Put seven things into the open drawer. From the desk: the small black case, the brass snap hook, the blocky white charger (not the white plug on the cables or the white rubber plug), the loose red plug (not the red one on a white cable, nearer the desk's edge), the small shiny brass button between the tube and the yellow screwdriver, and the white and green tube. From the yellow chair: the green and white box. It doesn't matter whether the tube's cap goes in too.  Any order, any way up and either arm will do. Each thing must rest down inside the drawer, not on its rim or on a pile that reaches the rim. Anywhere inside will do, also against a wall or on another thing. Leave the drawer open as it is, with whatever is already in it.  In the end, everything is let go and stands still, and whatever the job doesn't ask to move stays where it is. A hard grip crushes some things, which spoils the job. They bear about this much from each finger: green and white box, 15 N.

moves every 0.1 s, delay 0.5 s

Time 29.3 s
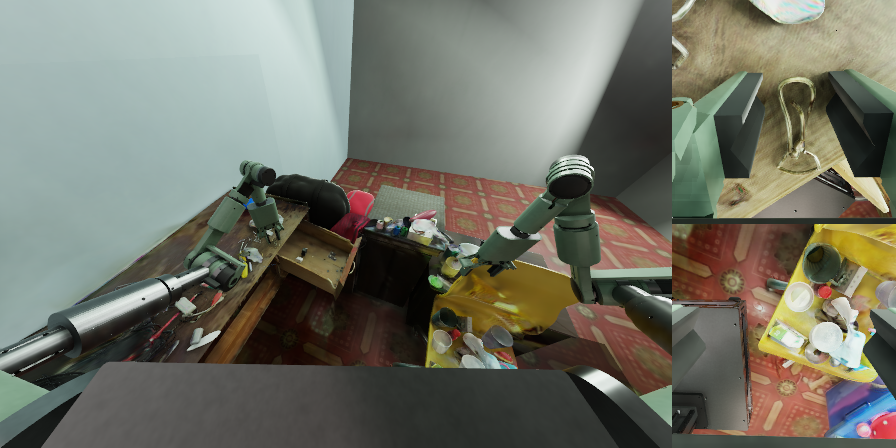C544 R613634330499600503600501498076e658607304 L433657390500600500585499552031e407610327 E500543

L501500500500500500495
L500499500500500500494
L500499500500499499494
L500500500500499499494
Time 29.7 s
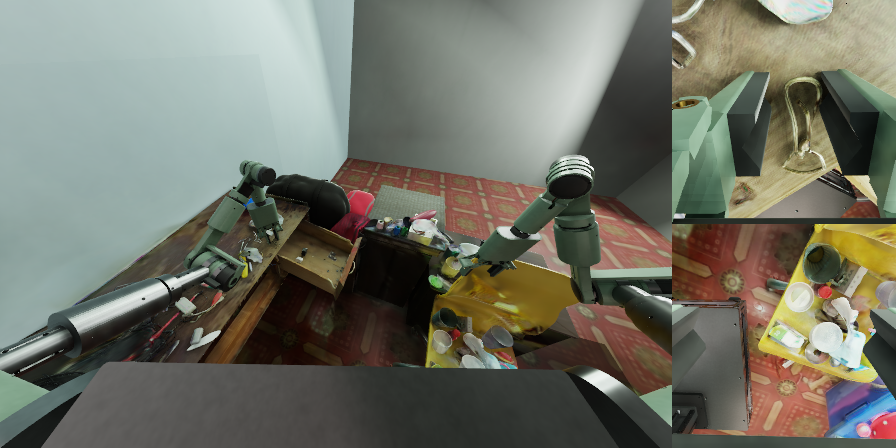C544 R613634330499600503600501498076e658607304 L432657389500600500585500552025e407610327 E500543

L500501500500500500494
L500501499500500500495
L500500500500500500495
L501500500500500500507
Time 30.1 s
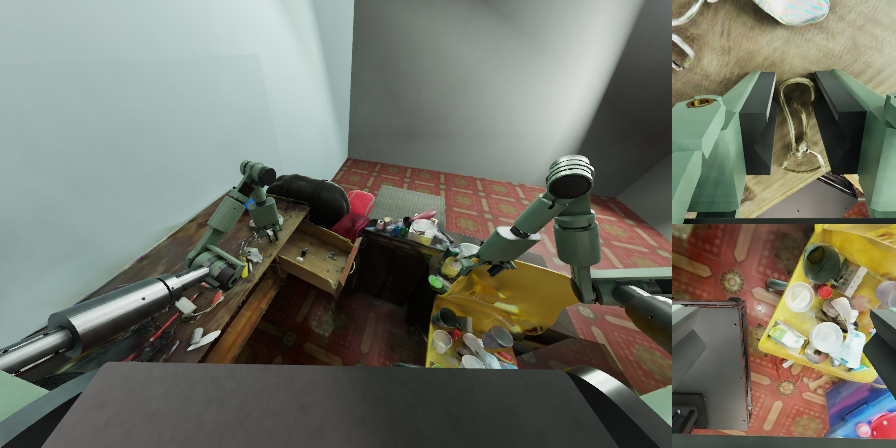C544 R613634330499600503600501498076e658607304 L432656389500600500586500552018e407610328 E500543

hold
hold
hold
hold
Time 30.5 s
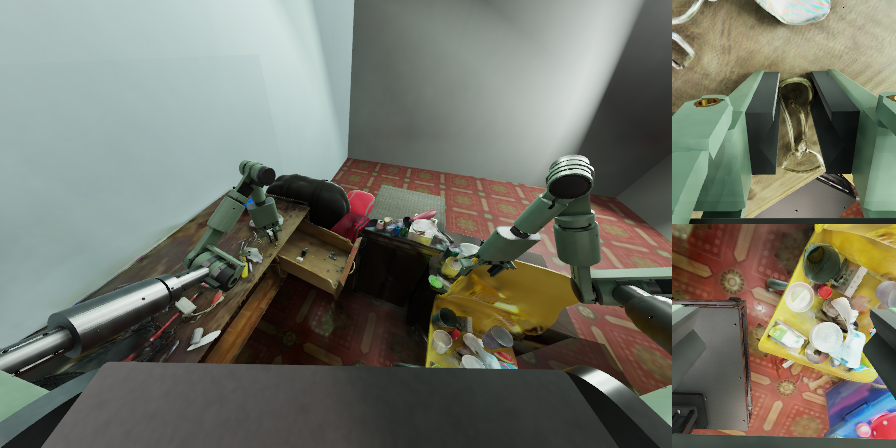C544 R613634330499600503600501498076e658607304 L432656389500600500585499552016e407610327 E500543

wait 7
L500491500
L500482500
L500470501
L500462501
L500471501
L500484500
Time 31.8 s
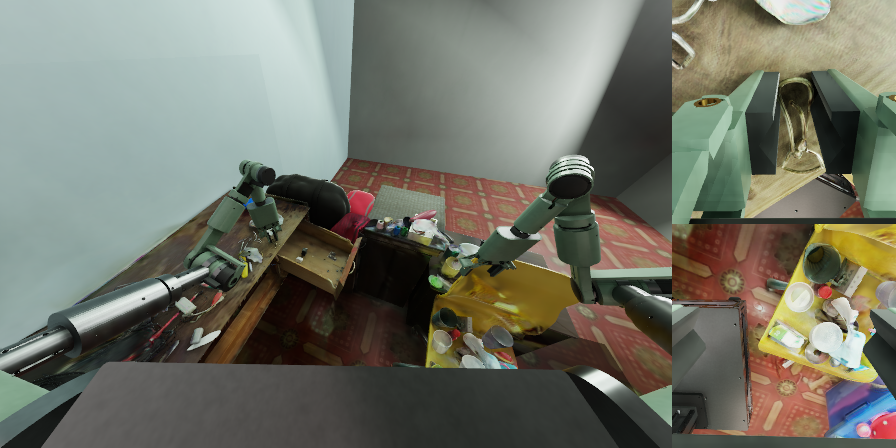C544 R613634330499600503600501498076e658607304 L432656389500600500585500552016e407609328 E500543

L500493500
hold
hold
hold
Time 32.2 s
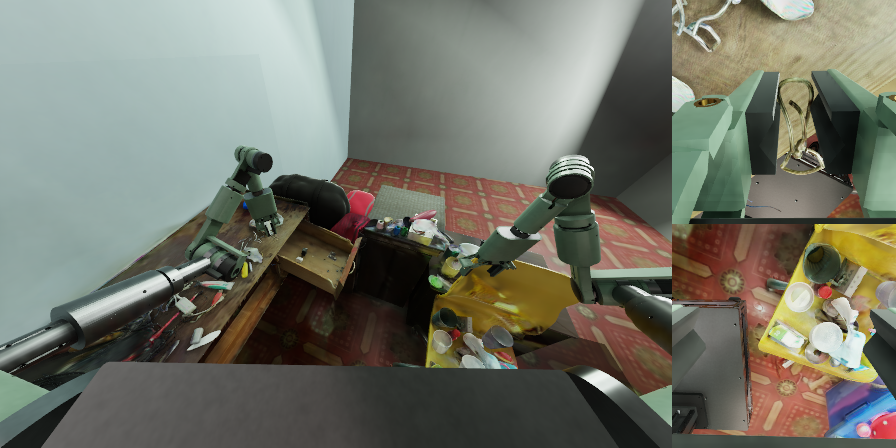C544 R613634330499600503600501498076e658607304 L433644389500600500586500552016e409605331 E500543

L510499498500504501500
L519499496500507503500
L535499492501512504500
L548499490502517505500
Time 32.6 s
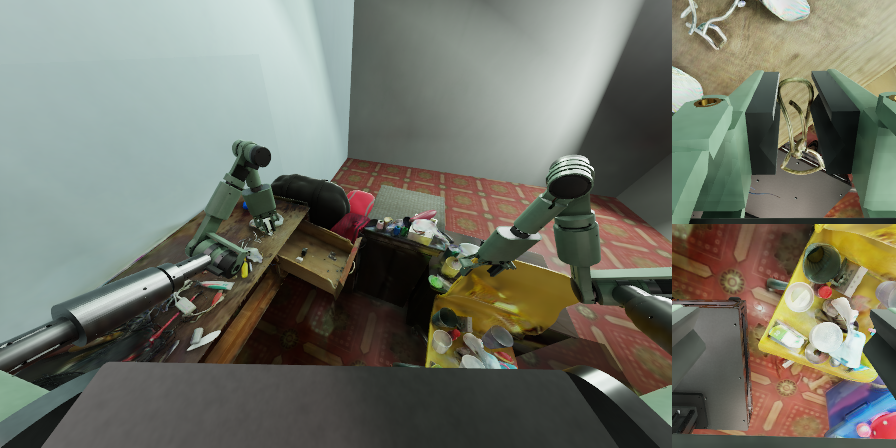C544 R613634330499600503600501498076e658607304 L433641389500600500586500552016e410603333 E500543

L556501488501520506500
L560504487501521506500
L553520489502521506500
L546535491502522507500
L529549495501521507500
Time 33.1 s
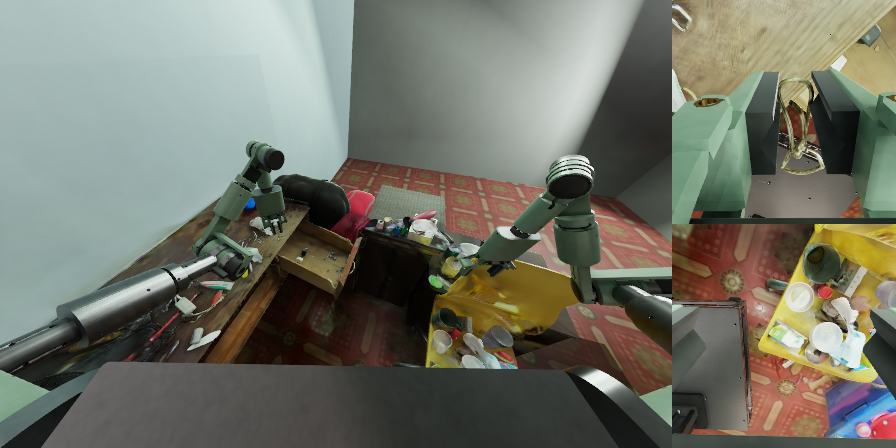C544 R613634330499600503600501498076e658607304 L444641387496600502592503540016e416602332 E500543

L515557498501521506500
L506561500501521506500
L503562501501520507500
L497561504501512505500e493513491
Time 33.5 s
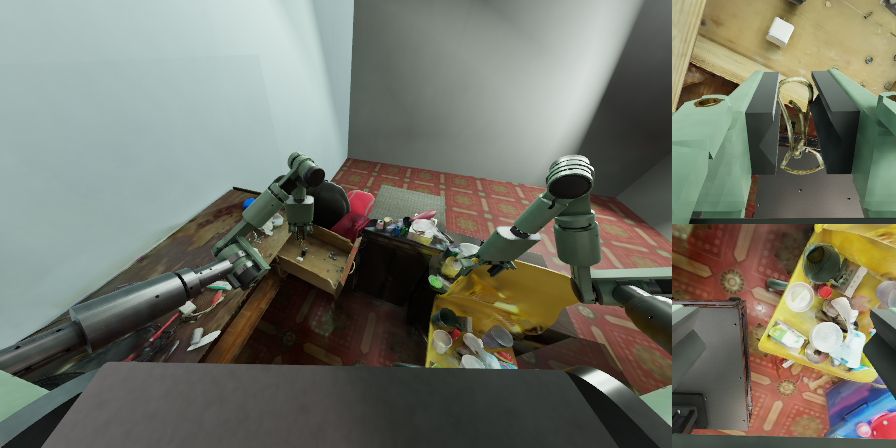C544 R613634330499600503600501498076e658607304 L467647381488599507599512508016e430601328 E500543

L493559505500506502500e492510494
L491547506
L493537505
L495527505
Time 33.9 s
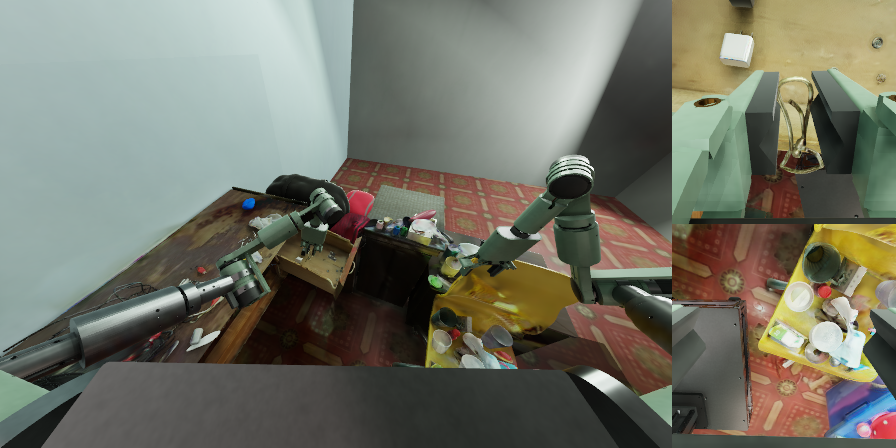C544 R613634330499600503600501498076e658607304 L474671381482597514595521476016e432607321 E500543

L496519503
L498509501500500500515
L499502500500500500515e496499503
L500500500500500500512e496499503
